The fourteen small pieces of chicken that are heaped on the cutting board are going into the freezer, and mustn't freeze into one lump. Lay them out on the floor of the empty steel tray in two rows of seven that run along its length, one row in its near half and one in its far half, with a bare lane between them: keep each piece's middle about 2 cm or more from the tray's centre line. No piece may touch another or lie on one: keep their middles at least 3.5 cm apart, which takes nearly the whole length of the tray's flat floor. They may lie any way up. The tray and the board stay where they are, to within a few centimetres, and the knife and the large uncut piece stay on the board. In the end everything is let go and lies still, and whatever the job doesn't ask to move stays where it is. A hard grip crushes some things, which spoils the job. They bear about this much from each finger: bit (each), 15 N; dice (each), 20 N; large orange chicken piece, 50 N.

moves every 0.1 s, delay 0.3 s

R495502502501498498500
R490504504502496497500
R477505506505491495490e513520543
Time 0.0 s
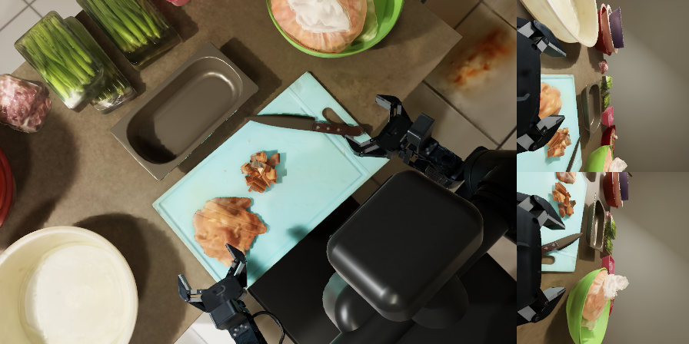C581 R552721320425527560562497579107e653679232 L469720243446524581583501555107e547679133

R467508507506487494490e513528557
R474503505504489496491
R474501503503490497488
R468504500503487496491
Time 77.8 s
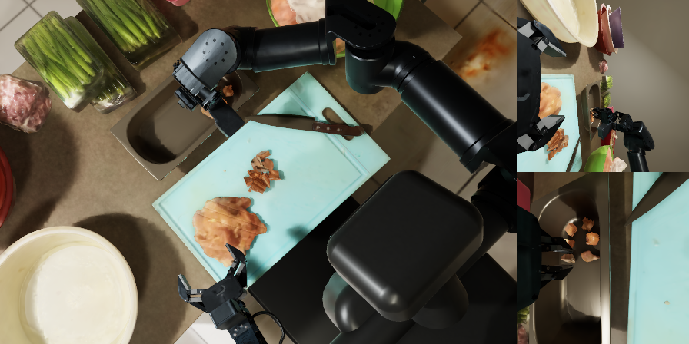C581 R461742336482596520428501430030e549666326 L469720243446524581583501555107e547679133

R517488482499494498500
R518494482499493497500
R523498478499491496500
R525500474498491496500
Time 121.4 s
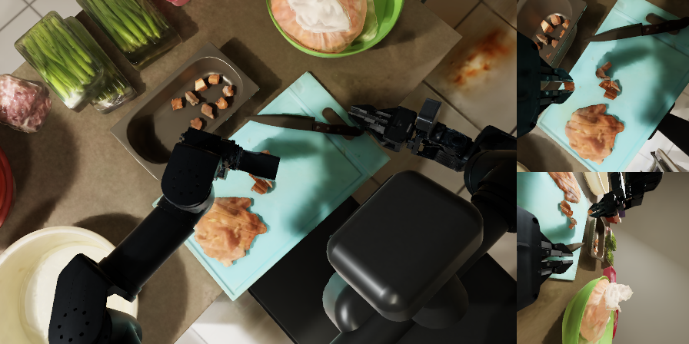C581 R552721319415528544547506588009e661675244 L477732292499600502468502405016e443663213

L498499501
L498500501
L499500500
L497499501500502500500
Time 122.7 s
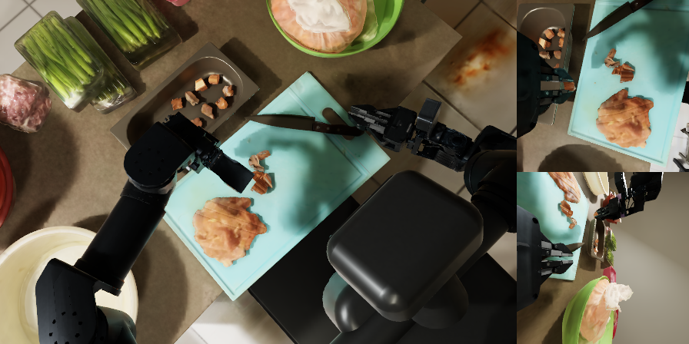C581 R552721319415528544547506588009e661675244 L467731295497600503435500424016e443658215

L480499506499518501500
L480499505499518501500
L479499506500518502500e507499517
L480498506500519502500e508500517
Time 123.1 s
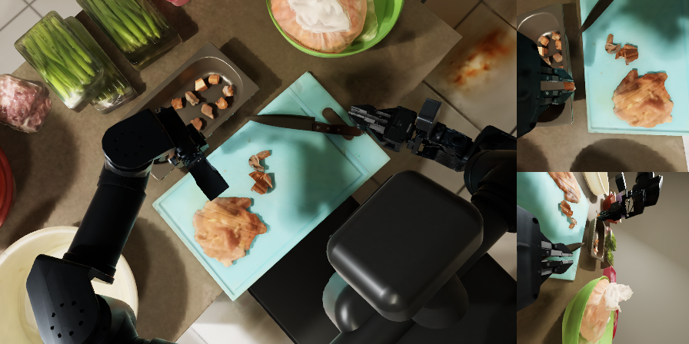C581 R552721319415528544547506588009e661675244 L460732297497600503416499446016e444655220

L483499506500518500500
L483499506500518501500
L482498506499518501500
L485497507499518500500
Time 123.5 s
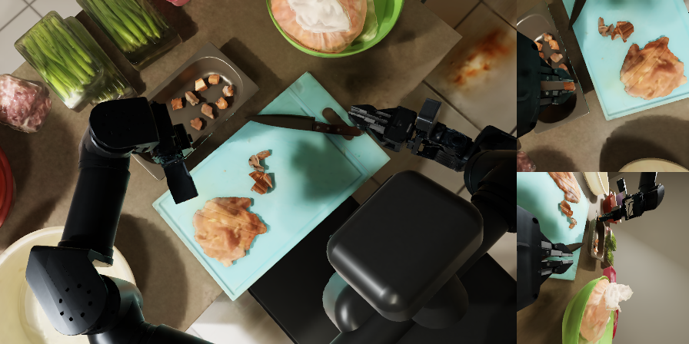C581 R552721319415528544547506588009e661675244 L452732298496600504404497472016e447654227

L486498507500518500500
L487500507500518500500e502481504
L491508505500515501500e501480504
L486515502499512504500
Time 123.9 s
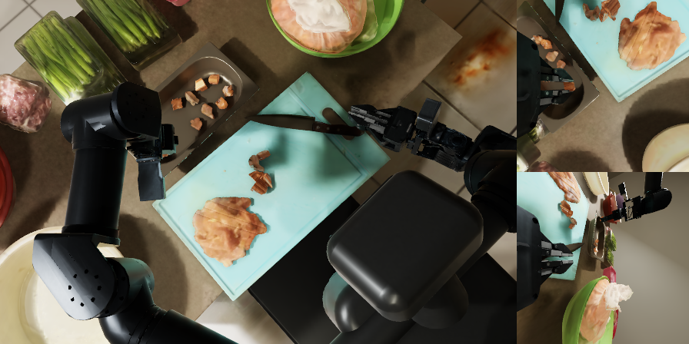C581 R552721319415528544547506588009e661675244 L444732300495600504400495498016e450652233

L490524499499506502500
L497524500
L499523499
L499517499
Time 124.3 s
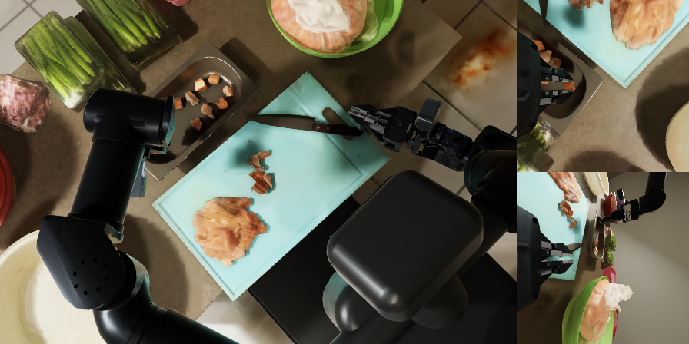C581 R552721319415528544547506588009e661675244 L440738302495600505401494515016e451649235

L499513499e503501504
L499511500e503500504
L497509500
L498507500
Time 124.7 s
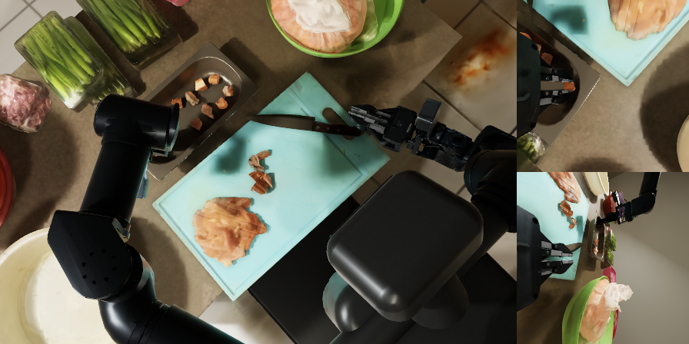C581 R552721319415528544547506588009e661675244 L441745302496600505401495515016e452652236

L500508500
L499506500
L499506500
L499506500
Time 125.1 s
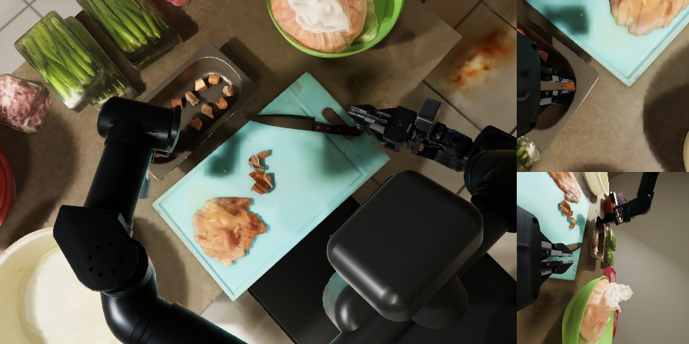C581 R552721319415528544547506588009e661675244 L440748303495600505401494515016e453653237

L500505499500500500514
L500503499500500500510
L500502499499500500507
hold
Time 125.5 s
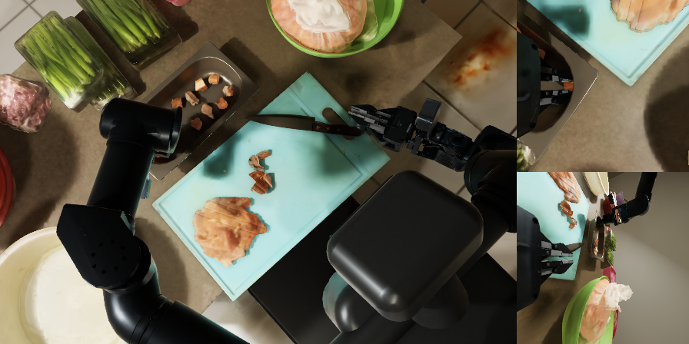C581 R552721319415528544547506588009e661675244 L440750303495600505401494515018e453654237

hold
hold
hold
hold
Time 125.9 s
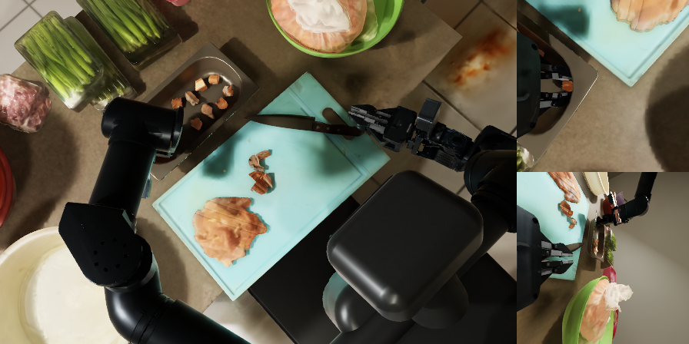C581 R552721319415528544547506588009e661675244 L440750303495600505401494515025e453654238

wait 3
L500497500
L500493500
L501481500501500500507
L502471500501500500507
L506464500501502500508
L511462498501503500505
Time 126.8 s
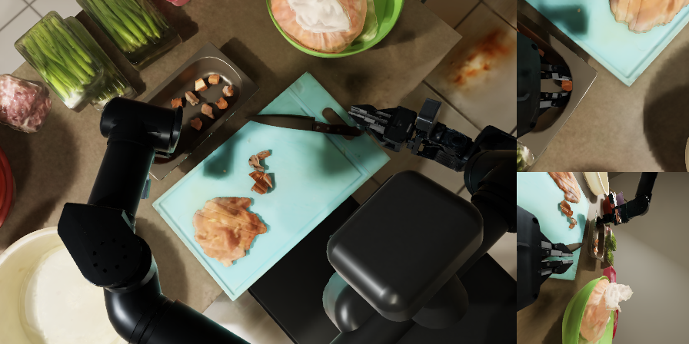C581 R552721319415528544547506588009e661675244 L440748302495600504401494515027e453652237

L522472495500505500500
L530482493500507500500
L527492494500507499500e498486496
L526496494500507499500e499486498
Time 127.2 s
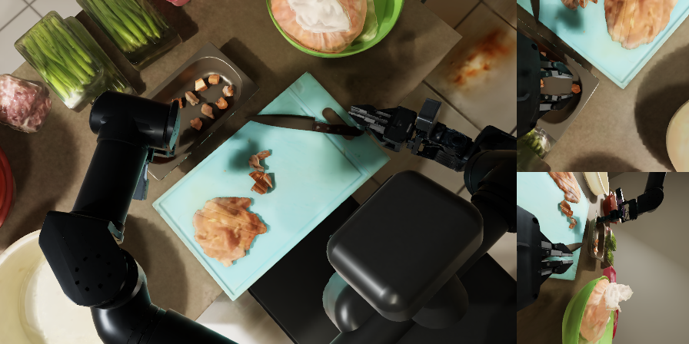C581 R552721319415528544547506588009e661675244 L444735300495600504402494518035e450646234

L527498490499508501500
L534499490499509500500
L534501490499508500506
L536503490500508499506
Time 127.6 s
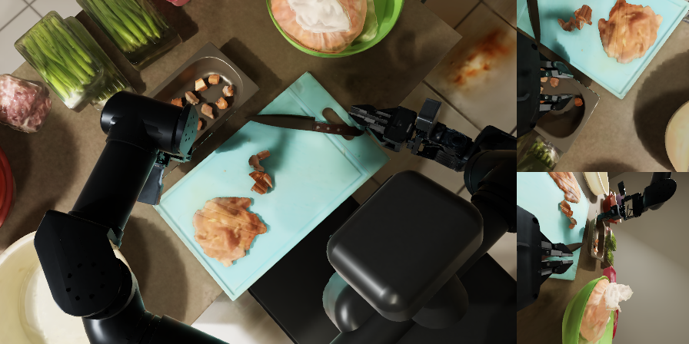C581 R552721319415528544547506588009e661675244 L456733296496600503404495528035e450643232

L536505489499509499500e502493503
L535506489499509499500e504493505
L532506489499509500500
L534507490499508499500
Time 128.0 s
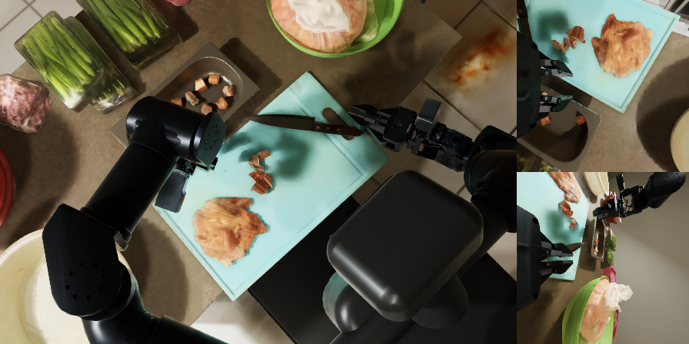C581 R552721319415528544547506588009e661675244 L471735292498600502407497538041e450643233

L536508489499509499505
L536509489499509499505
L535508489499508499500
L522505493500505499500
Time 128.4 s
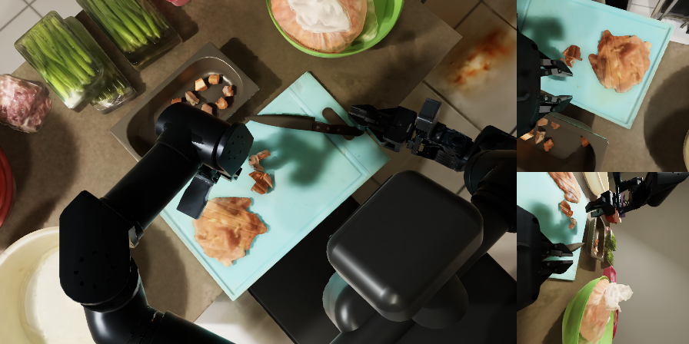C581 R552721319415528544547506588009e661675244 L483737288498600501413498548042e451642235

L518504494500504499500
L517504495500504500500
L520505494499505500500
L516504495500504499500
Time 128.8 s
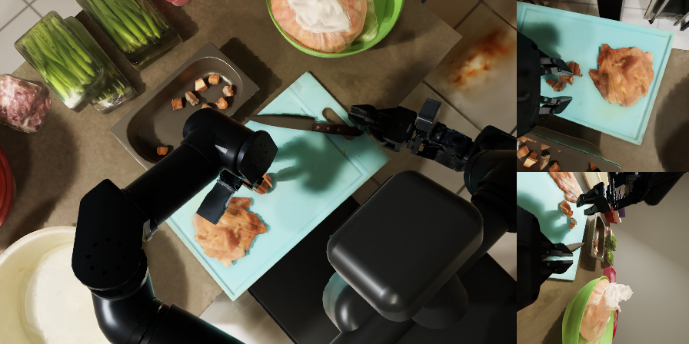C581 R552721319415528544547506588009e661675244 L493739285499600501416499555045e453644238

L513503496500503499500
L510502497
L510502498500502500500
L509502497500503500500
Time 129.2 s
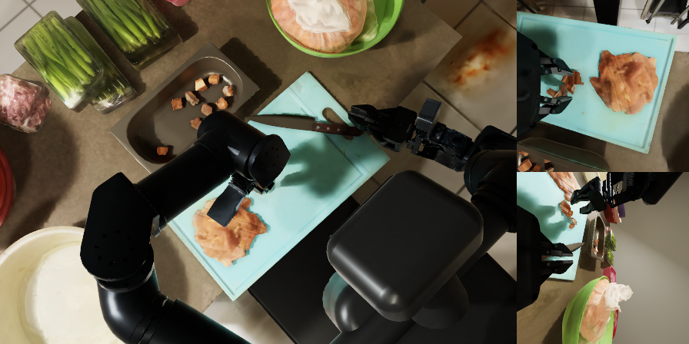C581 R552721319415528544547506588009e661675244 L498741283499600500419499559045e455645240

L509502497
L509502498500502500500
L507501498
L504500499e499506499
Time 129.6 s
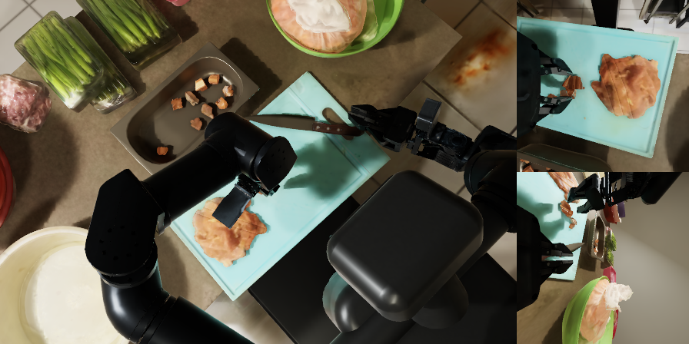C581 R552721319415528544547506588009e661675244 L501742282499600500421499561045e456646241

Le499506498
L502500500
hold
hold
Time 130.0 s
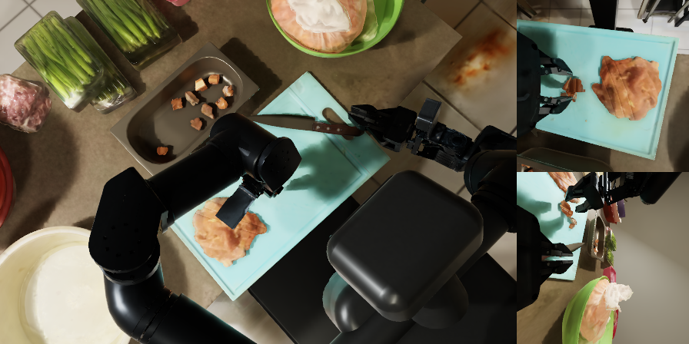C581 R552721319415528544547506588009e661675244 L503742281499600500422499562045e456647241

hold
L498501498500500499505
L496503495500500499505
L493508490
L492512486
L494516488
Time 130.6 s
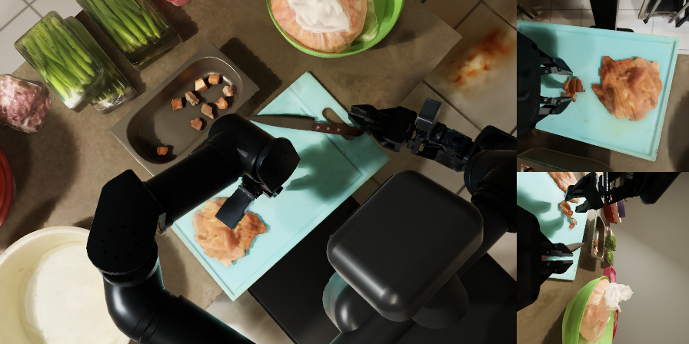C581 R552721319415528544547506588009e661675244 L502742281500600500421500562049e455648240

L497518491
L500516496
L502514499
L502509502
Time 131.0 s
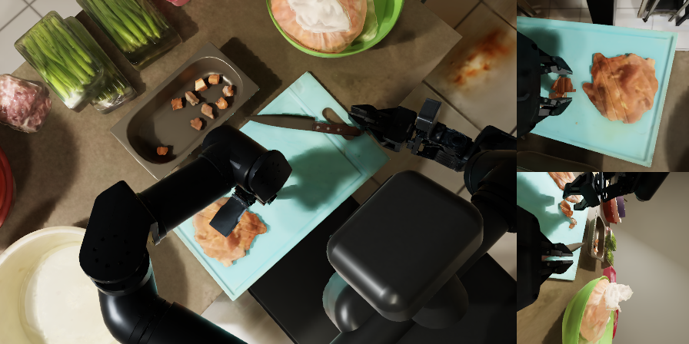C581 R552721319415528544547506588009e661675244 L499748278500600501422499562050e453651237

L503505501
L501502500500500500495
L501501500500500500495
L500501499500500500490
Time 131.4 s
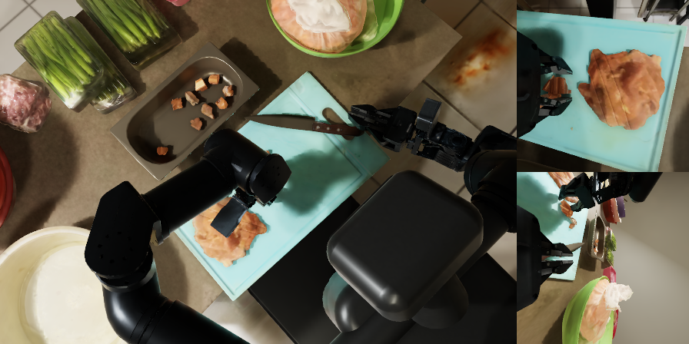C581 R552721319415528544547506588009e661675244 L500751278500600500422500562050e453653237

L500501499500500500490
L500501499500501500490
L500501500500501500490
L501500499499500500490
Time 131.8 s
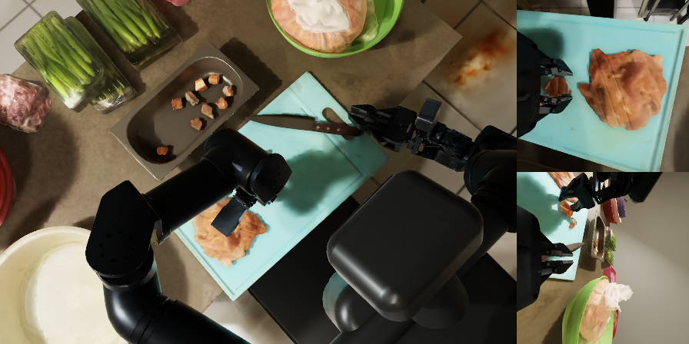C581 R552721319415528544547506588009e661675244 L500751278500600500421500562040e453654238

L500500499500500501490
L500500500500500501490
L500500500500500500490
L499500500500500500490
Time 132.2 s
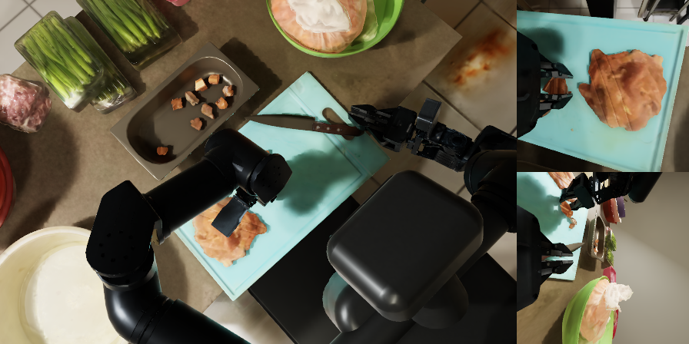C581 R552721319415528544547506588009e661675244 L500751278500600500422500562030e454654238

L499500500500500500495
L499500500500500500495
L500496500500500500495
L500493500500500500505
